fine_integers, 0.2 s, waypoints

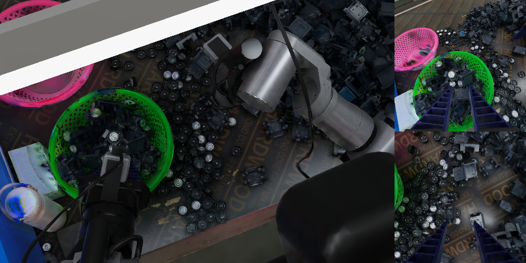R 439 -83 135, 35 10 -93, 27 -96 -1, 47. L 368 179 214, 74 -36 -57, -52 -85 -14, 31. Camera 100 142 1211, 25 -11 -96, -41 -91 0
43865,-8309,13483,-30052,-4142,-5631,4719,36807,17904,21350,25483,-8189,13879,3090

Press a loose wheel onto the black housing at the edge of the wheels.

44081,-5720,10109,-30498,-4805,-3214,4622,31950,16873,19751,24544,-9166,13749,2980
